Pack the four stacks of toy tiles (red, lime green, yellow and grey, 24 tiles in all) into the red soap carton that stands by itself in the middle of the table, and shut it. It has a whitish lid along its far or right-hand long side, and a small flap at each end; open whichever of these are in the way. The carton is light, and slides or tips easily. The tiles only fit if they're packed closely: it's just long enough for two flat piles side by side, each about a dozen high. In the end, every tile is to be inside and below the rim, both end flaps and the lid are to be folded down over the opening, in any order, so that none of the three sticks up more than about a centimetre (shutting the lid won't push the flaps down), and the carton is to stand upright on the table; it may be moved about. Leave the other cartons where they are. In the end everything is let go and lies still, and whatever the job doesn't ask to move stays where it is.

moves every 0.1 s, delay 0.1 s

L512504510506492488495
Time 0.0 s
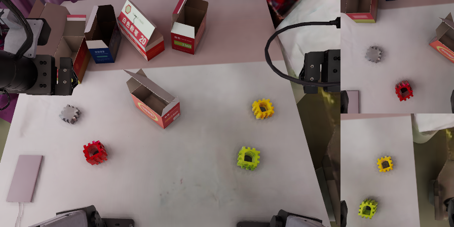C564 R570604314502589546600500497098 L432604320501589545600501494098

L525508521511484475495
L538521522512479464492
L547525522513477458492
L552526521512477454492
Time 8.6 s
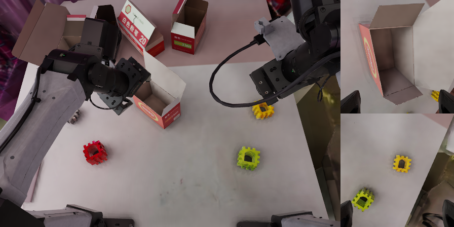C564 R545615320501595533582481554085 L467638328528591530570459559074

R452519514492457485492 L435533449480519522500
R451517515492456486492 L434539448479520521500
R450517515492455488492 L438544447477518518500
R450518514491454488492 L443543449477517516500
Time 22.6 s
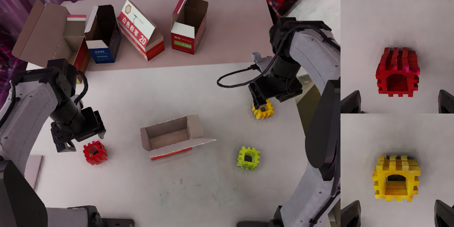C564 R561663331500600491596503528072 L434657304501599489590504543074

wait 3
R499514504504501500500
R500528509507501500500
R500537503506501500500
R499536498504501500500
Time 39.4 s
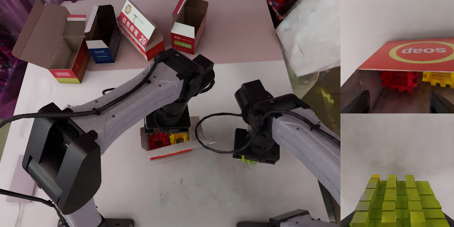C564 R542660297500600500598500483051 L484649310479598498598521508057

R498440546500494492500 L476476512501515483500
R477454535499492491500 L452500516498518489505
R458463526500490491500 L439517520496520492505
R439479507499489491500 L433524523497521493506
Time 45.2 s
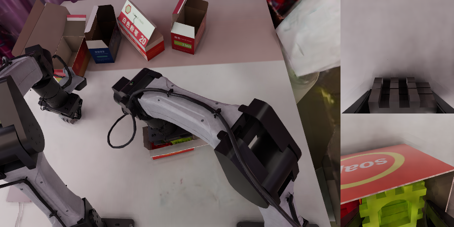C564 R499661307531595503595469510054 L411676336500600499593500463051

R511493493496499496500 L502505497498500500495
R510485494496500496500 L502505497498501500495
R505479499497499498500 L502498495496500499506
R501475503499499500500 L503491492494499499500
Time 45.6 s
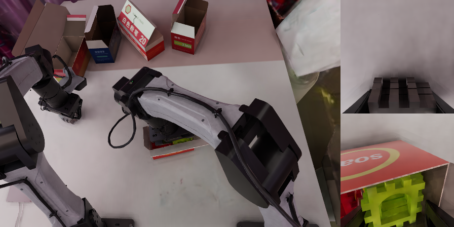C564 R499658307532595502594468510054 L411676336500600499593500463051

R490476505501498506504 L505474493496494500500
R480477505501497511500 L507458495499490502500
R477470501499494521500 L526448485501486504500
R477462495496491529500 L544441472502483507500
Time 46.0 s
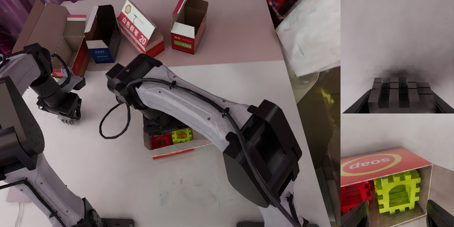C564 R494651310524597505596476511057 L413670333501600496595498470051

R504465491492489535495 L560443459501482508500
R528467492492488540495 L565452449498479508500
R558480491491489542492 L561460448497476508500
R567490493493489545492 L557464449497474509500
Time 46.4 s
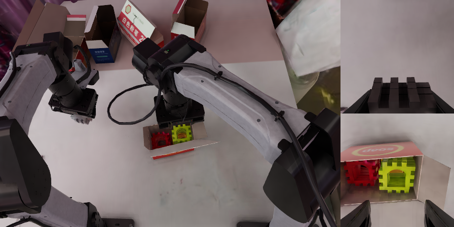C564 R506642309493600496599508513051 L436653322496600500598504481051

R568498498497492544492 L558465455499473509500
R565501504500494543492 L560466459501473509500
R548501508503496536492 L566470473504476509500
R535500508504497530492 L571473487507478509500
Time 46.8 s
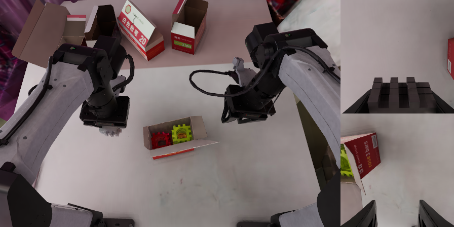C564 R537644312459591493591542502038 L460644309491600498599509495051

R510500501503494521492 L566485499507481509500
R495498497503493515492 L558500505505483509500
R487495495504493511492 L540512502503487511500
R487494495503496509492 L528515499503492511500
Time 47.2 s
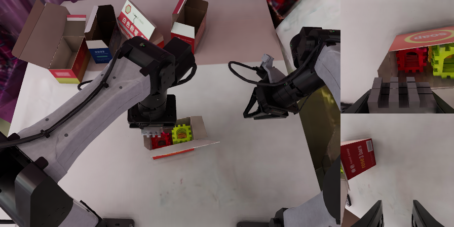C564 R542645313448585493585552505027 L483643309486599499599514505051

R489495495502497508492 L513508499503494509500
R489496495501498507492 L504500503504496506500
R490496495501498507492 L499494506505497504500
R490496495501498507492 L496493507505498504500
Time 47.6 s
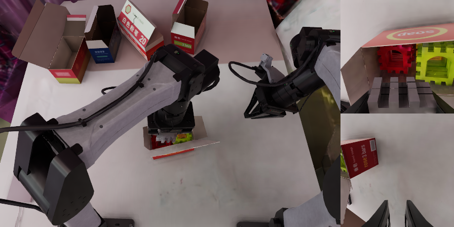C564 R541645314447585493585553507015 L487646307481598498598519507051

R490496495501498507494 L496494506504498504500
R490496495500499506495 L497494506504499504500
R490496495500499506495 L497494506504499504500
R491496495500499506495 L497494505504499504500
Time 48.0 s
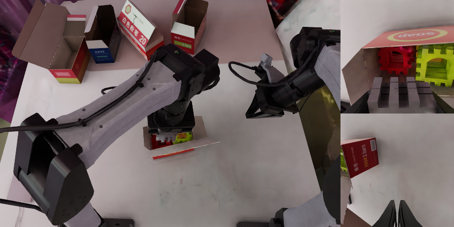C564 R541645313447585493584553507001 L487646307481598499598519508051

R491496496501499506500 L497495505503499504500
R491497496501499506500 L497495505503499504500
R491497496501499506500 L497495505503500504500
R491497496501499506500 L496495504503500504500
R491497496501499506500 L496495504503500504500
R491496496501499506500 L496495504503500504500
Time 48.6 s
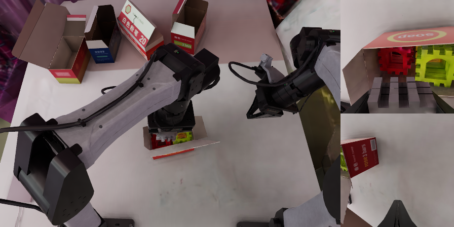C564 R541645313447584493584554507000 L487646307481598499598519509051

R492496497501499505500 L496495504503500504500
R494496498501499504500 L496495504503500504500
R495496498501499503500 L497496504503499503500
R495497498501499503500 L498497503502499503500
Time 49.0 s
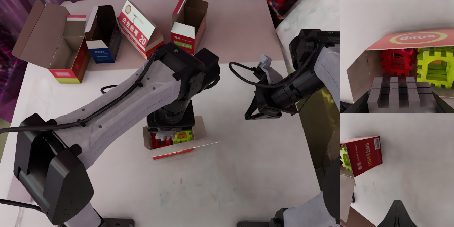C564 R540645313444583492583556507000 L486645308480598501597520509051

R496497498501499502500 L498499501
R496497498
R496497498
R496497498
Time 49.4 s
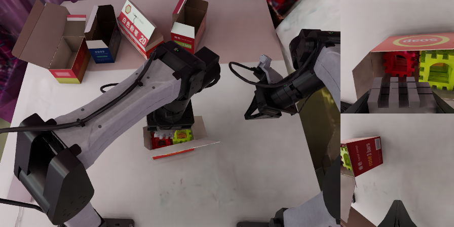C564 R540645313444583492582556507000 L486644309478598501597522510051

R496497498
R496497498
R497497498
R498497498
R499498499
R499498499
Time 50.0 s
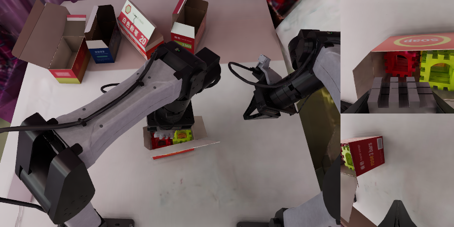C564 R539645313443582492582557507000 L486645308478597501597522510051

R499498499
R484503506504503506500 L498511502499502500500
R469509514507506511500 L495522503
R454518508506505514500 L492529503498502501500
R448521504505504514500 L490530501498502502500
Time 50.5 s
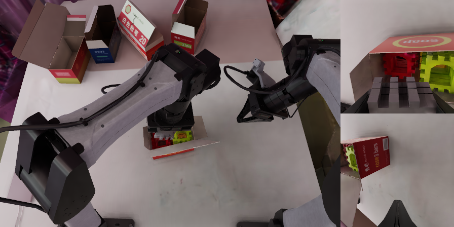C564 R531649311438578493578563507000 L485648308476597500597523509051

R455519500503503512500 L490525502498501501500
R465514501503502509500 L490522501498501501500
R481505508504503506500 L491516501
R491499511505503504500 L493511501
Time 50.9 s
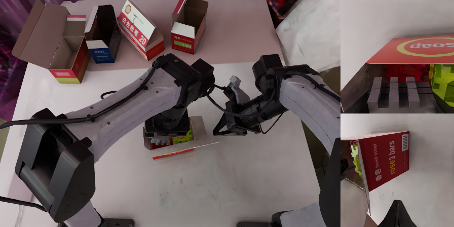C564 R519656306431572490572570506000 L482654308475597498596525508051

R496496511504504503500 L494507501499501500514
R498496509503503502500 L494506501
R499497507503502501500 L493505500499500501496
R499498506502502501500 L493505499499500501492
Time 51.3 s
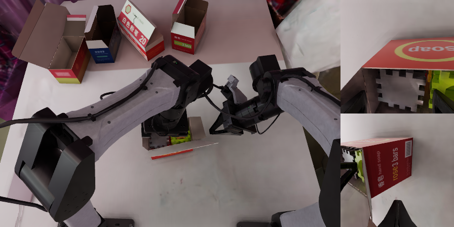C564 R518656308430571493571571506000 L482655308475597499597525508059

R500498506502502501500 L493505499498500501495
R500498505 L493505499
R500498505 L489504494496500503500
R500498505 L486503489493500504500
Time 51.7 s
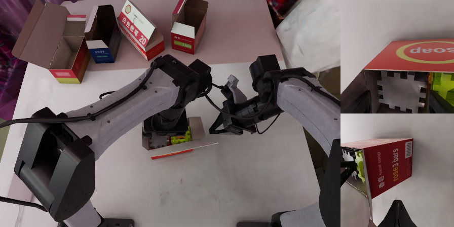C564 R518655308430571493570571506000 L482655308475597498596525508054

R500498505 L497488491494502498504
R500498505 L509473496495503492500
R500498505 L519459500498506477496
R500498503 L524452502501509465500
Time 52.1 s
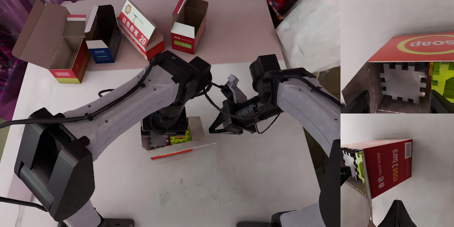C564 R518655309429570494570571506000 L484649309480598497598521505055

R500499502 L497461495501509457492
L476469492502509451492
L462485496506506449492
L465494504510505448492
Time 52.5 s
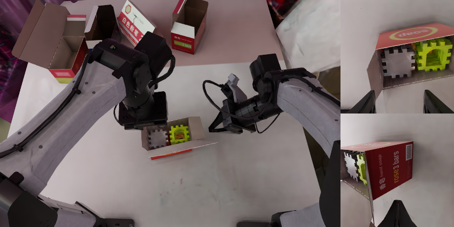C564 R518655309429570495570571506000 L472640307519598499598481508044

L484511507512505451492
L498523507513506453492
L510527502510506462492
L514522501509505468492
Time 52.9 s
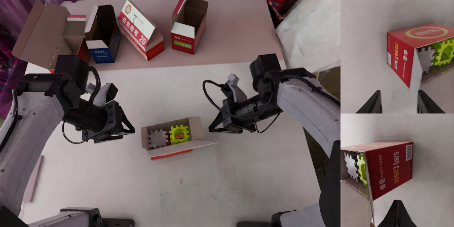C564 R518655309429570495570571506000 L463650304555584502583446514032

L514508506510504478492
L512500507510503484492
L510493508510503489492
L508493506508502491492
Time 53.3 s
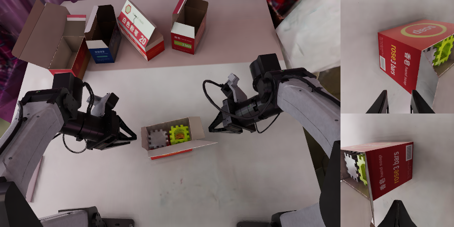C564 R518655309429570495570571506000 L465654305565576504575435510020

L506495503506501493492
L506495503505501493492
L506495502505501493494
L506496502505501493495
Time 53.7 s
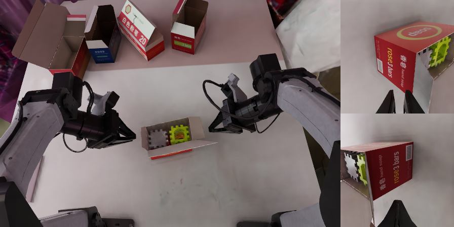C564 R518655309429570495570571506000 L465653305566575504575434509009

L505496502505501493495
L505496502505500494495
L505496502504500494500
L505496502504500494500
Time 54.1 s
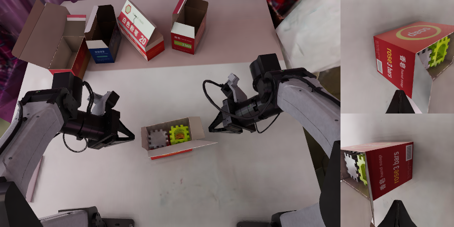C564 R518655309429570495570571506000 L465653306566575504575434508000

L505496502504500494500
L505496502504500494500
L505496502504500494500
L505496501504500494500
L505496501504500494500
L505496501504500494500
L504496501504500495500
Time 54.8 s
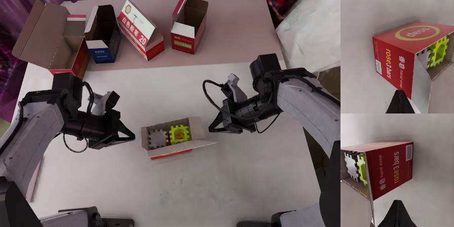C564 R518655309429570495570571506000 L466653306567574505574433508000

L504496501504500495500
L503496501504500495500
L503495501503500495500
L503495501503501496500
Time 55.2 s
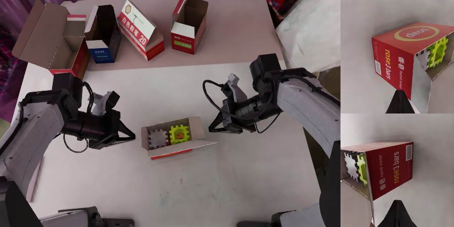C564 R518655309429570495570571506000 L466653306567574505573433508000

L504496501503501496500
L504496501504501496500
L510504505503499496500
L516513509503497496500
R494501501 L522514505502498496500
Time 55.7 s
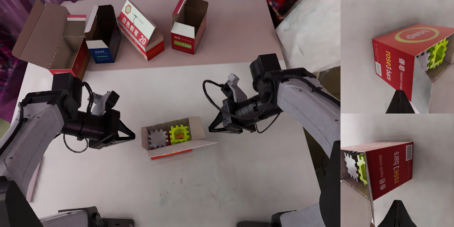C564 R518655309429570495570571506000 L467655306567574506573433509000

R487501501 L524511503501500496500
R483500498499499499500 L517504504502500496500
R482499494497498499500 L510500505502500496500
R486494497497499499500 L505500504502499496500
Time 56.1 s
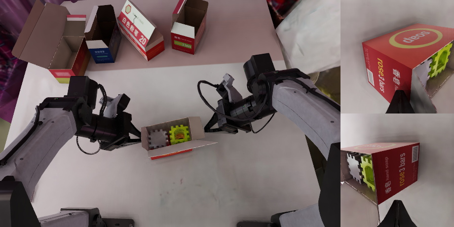C564 R514655308429570493570571507000 L472658306568573505573432508000

R490488501497500499500 L504500502501500496500
R489484505 L504499501502500496500
R487482507 L504499500501500496500
R483486506 L504499500501500496500
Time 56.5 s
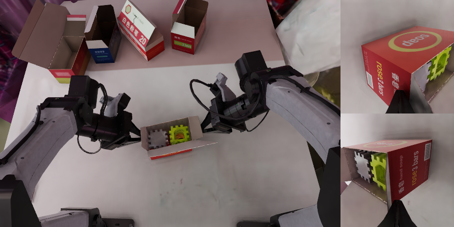C564 R510651309429570491570571506000 L472658307568573506573432509000

R482490505501501499500 L504499500501501496500
R481496505502500499500 L504499500502501496500
R482502506504500499500 L504499500502501496500
R487508506505501499500 L504499500502501496500
